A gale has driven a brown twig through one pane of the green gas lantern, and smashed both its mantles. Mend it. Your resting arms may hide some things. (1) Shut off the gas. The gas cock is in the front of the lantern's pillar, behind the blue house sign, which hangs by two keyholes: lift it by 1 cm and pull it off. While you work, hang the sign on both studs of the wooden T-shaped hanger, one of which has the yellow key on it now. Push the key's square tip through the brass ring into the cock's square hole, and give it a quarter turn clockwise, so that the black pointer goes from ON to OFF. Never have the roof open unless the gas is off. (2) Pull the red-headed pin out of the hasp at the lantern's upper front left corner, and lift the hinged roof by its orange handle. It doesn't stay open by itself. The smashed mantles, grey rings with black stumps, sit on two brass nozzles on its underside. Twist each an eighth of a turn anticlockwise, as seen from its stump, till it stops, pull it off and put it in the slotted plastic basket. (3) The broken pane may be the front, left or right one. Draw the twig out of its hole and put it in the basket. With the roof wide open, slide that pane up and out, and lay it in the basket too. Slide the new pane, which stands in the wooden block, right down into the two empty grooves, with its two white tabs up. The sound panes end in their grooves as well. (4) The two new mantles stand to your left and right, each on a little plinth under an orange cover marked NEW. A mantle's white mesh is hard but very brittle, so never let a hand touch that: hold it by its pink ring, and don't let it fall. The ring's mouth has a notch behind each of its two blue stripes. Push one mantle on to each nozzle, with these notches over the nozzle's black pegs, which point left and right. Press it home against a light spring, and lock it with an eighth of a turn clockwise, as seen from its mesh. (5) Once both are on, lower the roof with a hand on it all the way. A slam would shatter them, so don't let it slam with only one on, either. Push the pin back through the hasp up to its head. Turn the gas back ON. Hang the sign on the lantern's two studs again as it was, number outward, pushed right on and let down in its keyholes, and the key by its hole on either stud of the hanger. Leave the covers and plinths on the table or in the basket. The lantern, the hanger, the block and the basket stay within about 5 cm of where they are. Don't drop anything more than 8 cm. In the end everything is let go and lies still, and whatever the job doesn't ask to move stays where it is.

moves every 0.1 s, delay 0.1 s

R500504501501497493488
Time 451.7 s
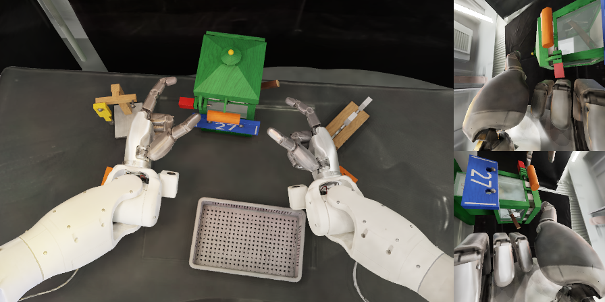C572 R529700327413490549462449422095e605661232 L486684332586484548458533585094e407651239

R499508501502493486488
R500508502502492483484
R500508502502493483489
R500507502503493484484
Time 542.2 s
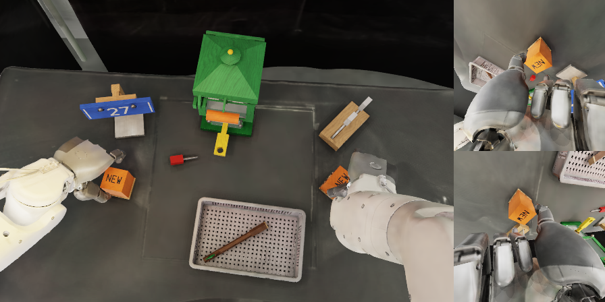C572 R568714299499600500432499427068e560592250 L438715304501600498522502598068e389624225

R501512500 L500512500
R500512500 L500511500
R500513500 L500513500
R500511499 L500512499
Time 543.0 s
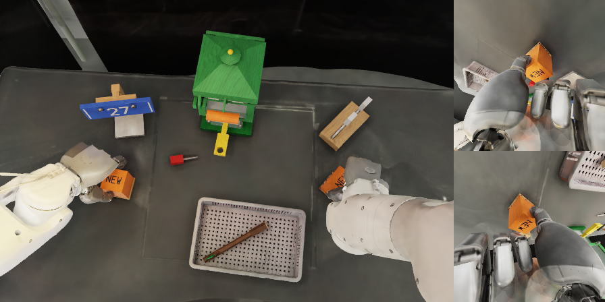C572 R568722299499600500432499427046e565598253 L438722304501600498522502597046e391627227

R500500500500500500490 L500500500500500500489
R500500500500500500490 L500500500500500500489
R500494500 L500494500
R500488500 L500488500
R500486500 L500486501
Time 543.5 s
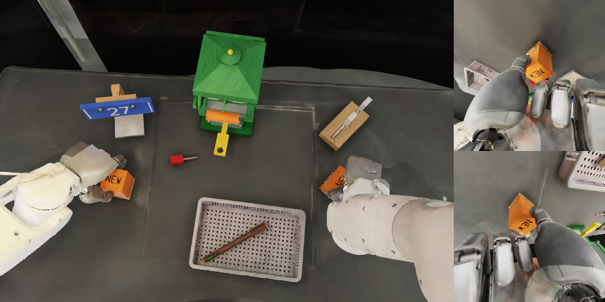C572 R568720299499600500432499427046e566597253 L438721304501600498522502597046e390626227

R500490500 L500490500
R500490500 L500490500
R500487500 L500487500
R500485501 L500485500
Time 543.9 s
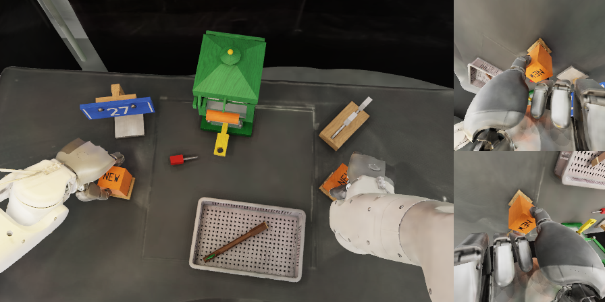C572 R568715299499600500432499427046e566592250 L439716304501600498522502597046e389624225

R500486500 L499486500
R500486500 L499486500
R500486500 L500486500
R500485500 L500486500
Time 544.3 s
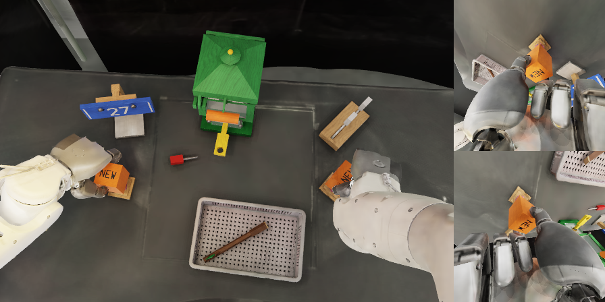C572 R568709299499600500432499427046e566588248 L438710304501600498522502597046e388623223

R500491500 L500492500
R500498501 L500497500
hold
hold
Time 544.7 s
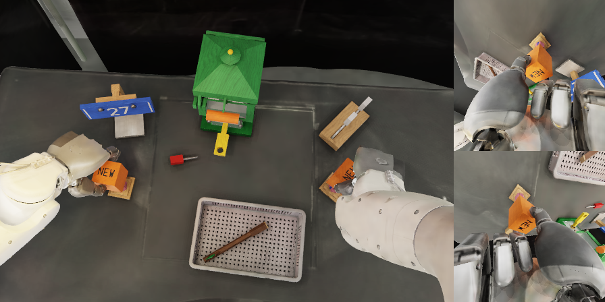C572 R568706299499600500432499427046e566585246 L438707304501600498522502597046e387622221

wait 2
R505499498 L494499499
R511497496 L489497497
R513496496 L486497497
R513496496 L486497497
R513496495 L486497496
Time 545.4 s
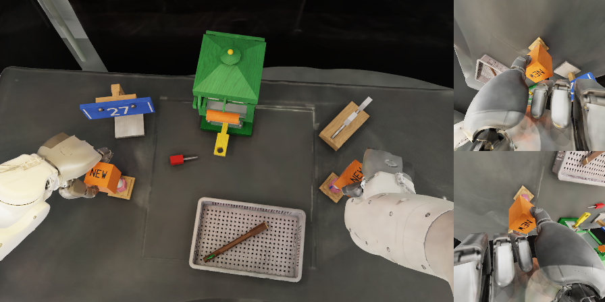C572 R572705297499600500432499427046e568584245 L434706302501600498522502597046e386622218

R511497496 L488497497
R511499497 L488499497
R512500496 L487500497
R513500495 L486500497
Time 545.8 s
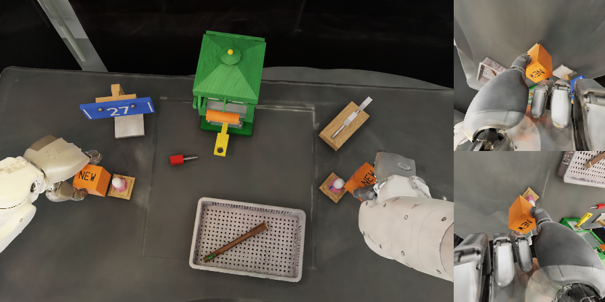C572 R577704296499600500432499427046e570583243 L429705301501600498522502597046e385621215

R514500496e513499496 L486500497
R514500496e513500496 L486500497
R514500495500501500490 L486500497
R510499497 L489500497
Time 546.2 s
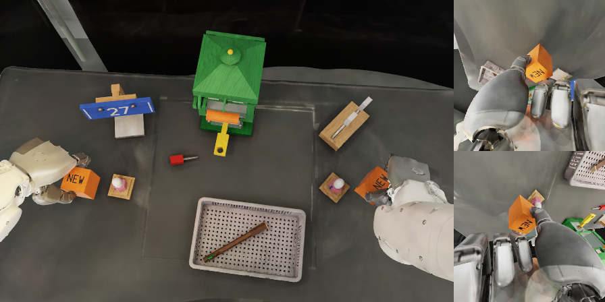C572 R583705294499600499431499427046e574583242 L423705299501600498522502597046e384621211

R510499497 L489500497
R512500496 L488501497
R513501496 L486501497
R513501496 L486501497
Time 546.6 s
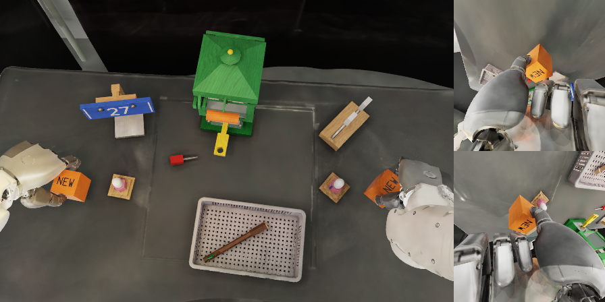C572 R587704292499600499431499427046e576583241 L419705298501600498522502597046e383622209

R513500496 L486500497500501500490
R513500496501501500490 L486500497
R510500497 L489501498
R509504497 L491505498
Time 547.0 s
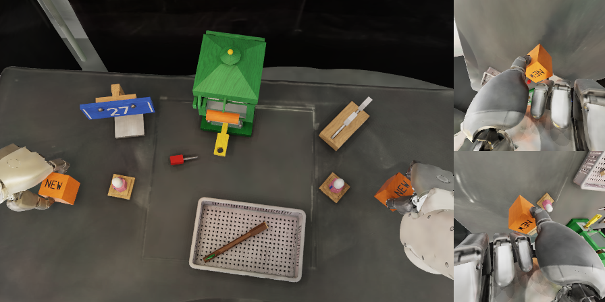C572 R593705290499600500431499428046e579583241 L413705297501600498523502597046e382622206

R509508497 L491508497
R510510496 L490510497
R510510496 L489510497
R510509497 L490510497
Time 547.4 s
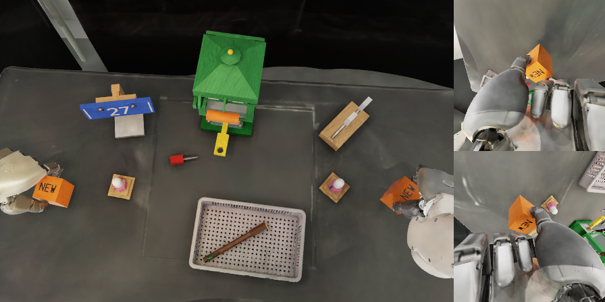C572 R597708289499600500430500428046e581585242 L409708296501600498523502597046e382622206

R510509497 L490510497
R506512498 L494512498
R501514499 L499514499
R499514500 L501514500
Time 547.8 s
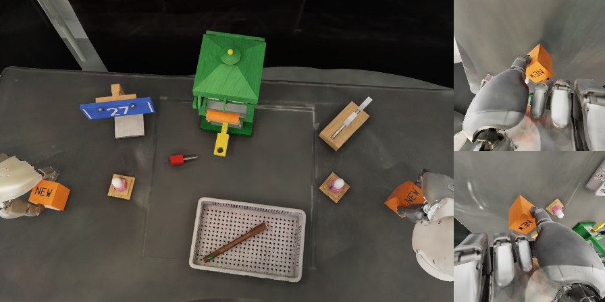C572 R601712288499600500430500428046e584588243 L405712295501600498523502597046e382623206

R500514500 L500514500
R501514500 L500514500
R501514499 L500515500
R500511499 L500511500
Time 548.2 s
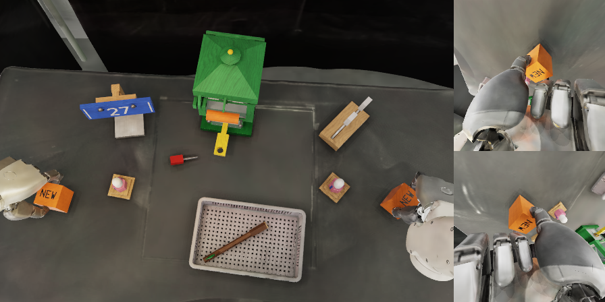C572 R600718288499600500430500428046e584594246 L405719295501600498523502597046e383624210

R500510500 L500510500
R500511501 L500511500
R500507500 L501507500
R500502500500500500525 L501502500500500500524
